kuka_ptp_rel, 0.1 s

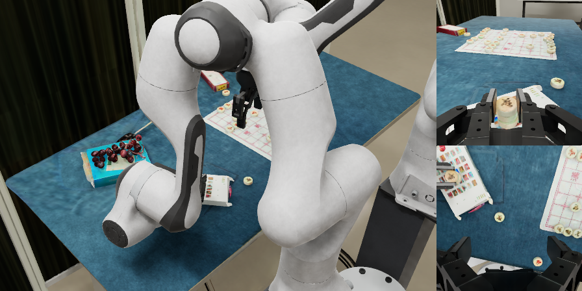R joints 18 -10 22 -141 5 132 -23, 348 52 208, 0 0 -100, 27 -96 0, 85. L joints -5 29 29 -145 -85 94 127, 393 197 58, 26 -92 -31, -96 -27 0, 22. Camera -299 793 954, 54 -53 -65, -70 -72 0

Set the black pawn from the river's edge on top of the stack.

L: PTP_REL {A1 -0.05, A2 -0.04, A3 -0.02, A4 -0.03, A5 -0.05, A6 0.03, A7 -0.02}
L: GRIP(0.0)
